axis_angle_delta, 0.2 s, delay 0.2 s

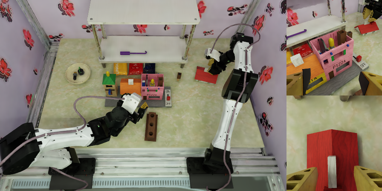R 497 -373 80, 15 47 -87, 96 -28 2, 42. L 240 13 191, 82 -50 -27, -54 -84 -10, 61. Camera -166 -4 952, 49 -1 -87, -1 -100 0

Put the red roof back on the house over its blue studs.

right position: -0.2 0.2 -1.6; rotation: -0.65 0.76 -0.04 1.8; gripper: 4.2
left position: 0.0 0.0 0.0; gripper: 6.0
